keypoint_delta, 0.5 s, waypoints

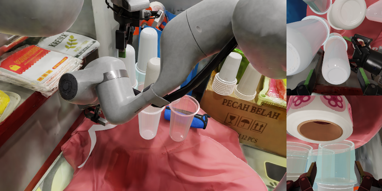R -65 613 674, 33 67 67, -90 1 44, 80. L -45 433 698, 0 100 0, -21 0 -98, 87. Camera 668, 2 68 73, 100 -3 0

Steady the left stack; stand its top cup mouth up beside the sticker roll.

R500500501495500502503499498 L501503500504500521495500480
